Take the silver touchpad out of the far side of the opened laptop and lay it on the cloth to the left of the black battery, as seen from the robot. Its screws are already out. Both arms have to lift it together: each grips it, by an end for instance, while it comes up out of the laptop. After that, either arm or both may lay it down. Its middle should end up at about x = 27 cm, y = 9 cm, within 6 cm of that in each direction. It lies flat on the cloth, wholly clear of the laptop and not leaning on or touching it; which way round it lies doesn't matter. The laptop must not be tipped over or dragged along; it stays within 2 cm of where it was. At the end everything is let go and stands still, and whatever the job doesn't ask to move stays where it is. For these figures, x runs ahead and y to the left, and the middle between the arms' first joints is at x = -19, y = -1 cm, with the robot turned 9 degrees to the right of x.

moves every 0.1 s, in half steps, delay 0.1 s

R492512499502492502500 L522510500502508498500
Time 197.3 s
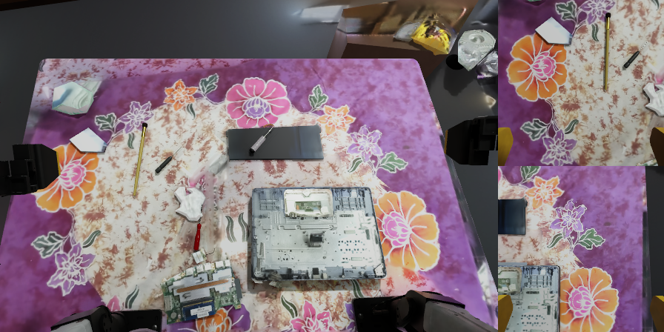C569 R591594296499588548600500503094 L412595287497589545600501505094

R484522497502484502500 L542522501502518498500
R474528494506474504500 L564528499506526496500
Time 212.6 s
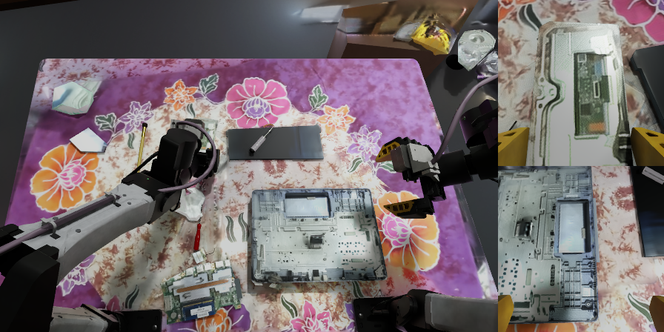C569 R567631289429570499500501600093 L467660321512572569599498484067

L490546479491494507490
L491526489496496506490
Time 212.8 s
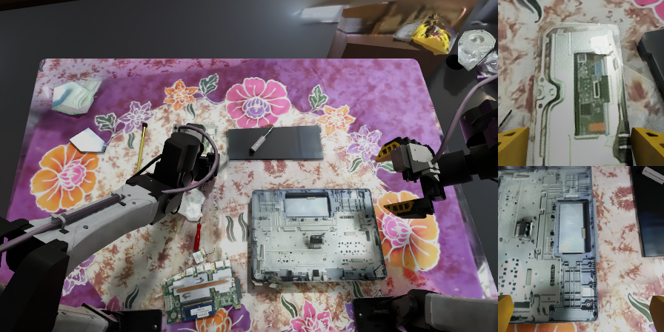C569 R567631289429570499500501600093 L466665319510575566599500486067

L496506500
hold
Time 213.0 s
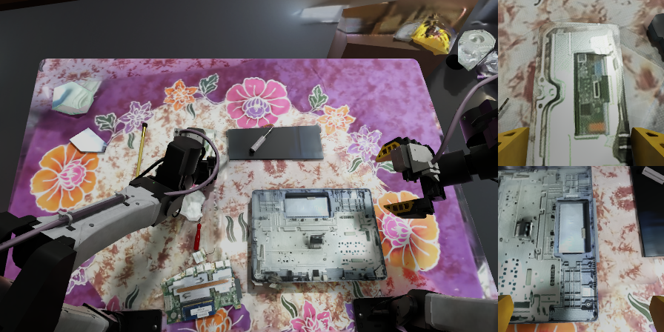C569 R567631289429570499500501600093 L466665319508575566599501487067

hold
hold
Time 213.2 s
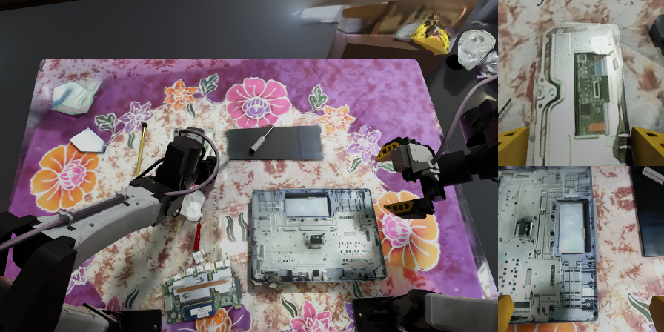C569 R567631289429570499500501600093 L466665319508575566599501487067

hold
L502506500
L502510500
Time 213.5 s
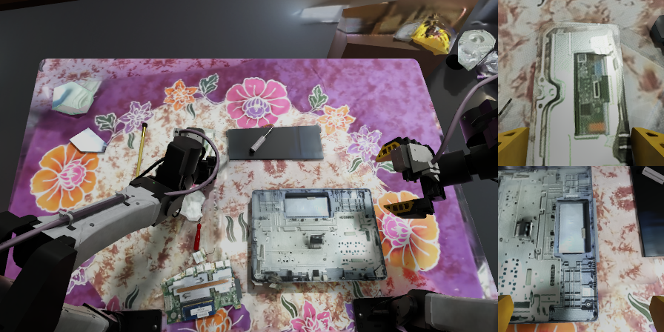C569 R567631289429570499500501600093 L466665319508575566599501487067

L500510498498500500518
L498508496498500500518
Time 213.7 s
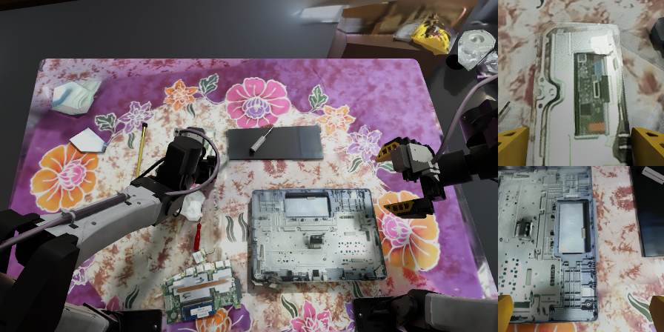C569 R567631289429570499500501600093 L466666319508574567599501487072

L498508494498500500513
L498506494
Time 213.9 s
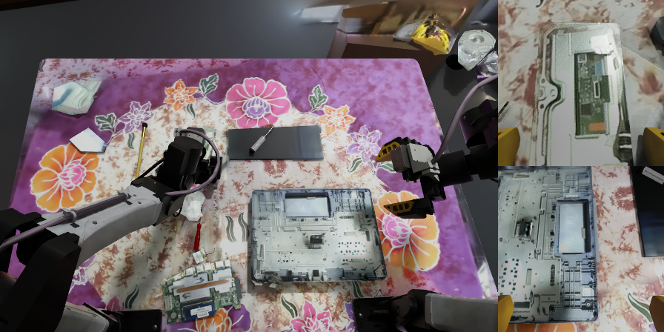C569 R567631289429570499500501600093 L466666319508574567599501487084

L498506494
L498506494
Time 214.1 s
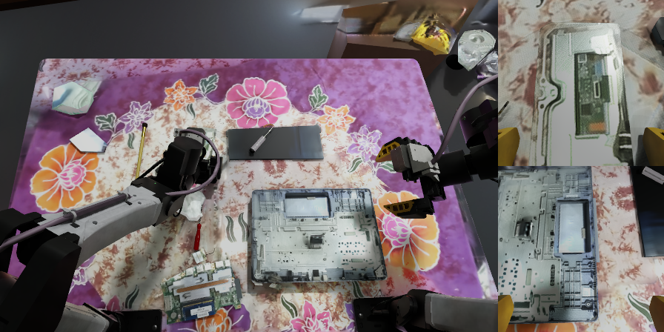C569 R567631289429570499500501600093 L466666319508574567599500488084

L500494494
L503482492
L501456484
L502430476
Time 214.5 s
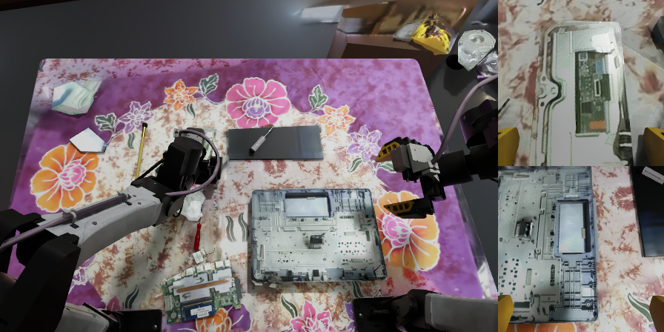C569 R567631289429570500500501600093 L465666317507576565599501488084

L502398468
L501370464510502495500
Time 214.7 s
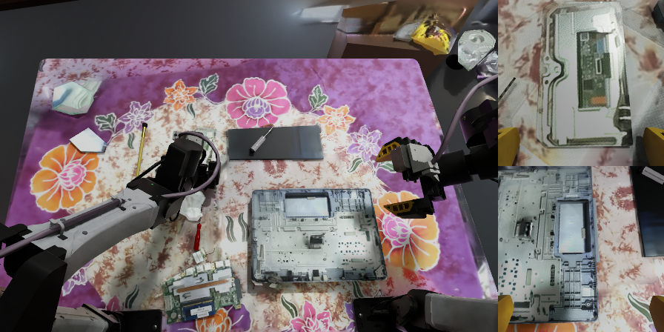C569 R567631289429570500500501600093 L465663313506579561599503487084

L499372466515500493500
L498388468515500493500
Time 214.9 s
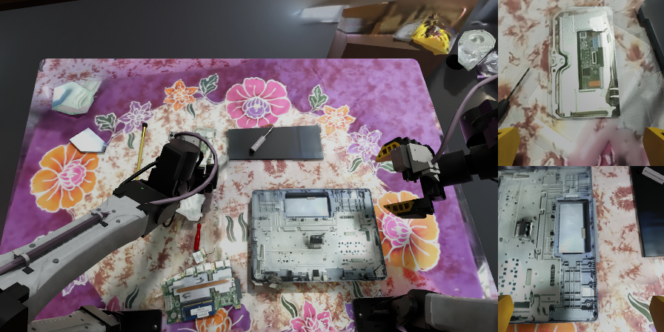C569 R567631289429570500500501600093 L464653309507578562599502486084

L499426484510498495500
L500454496508498495500
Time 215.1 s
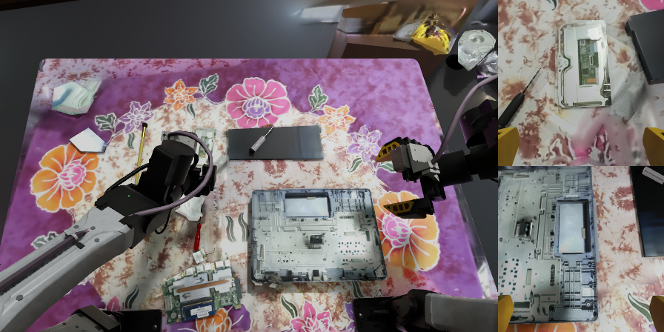C569 R567631289429570500500501600093 L464648306508577563599502486084

L502468504508498497500
L502472504506498496500
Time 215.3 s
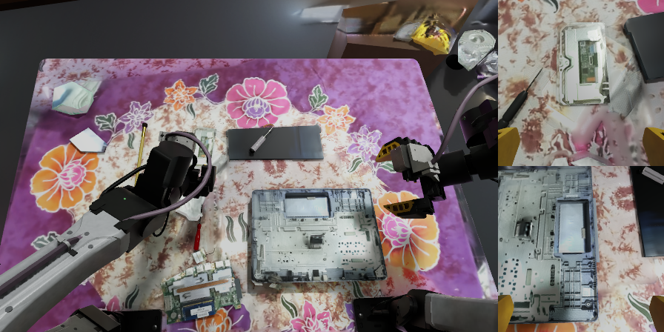C569 R567631289429570500500501600093 L464648306507577564599502486084

L502470504506500496500
L502470504506500496500
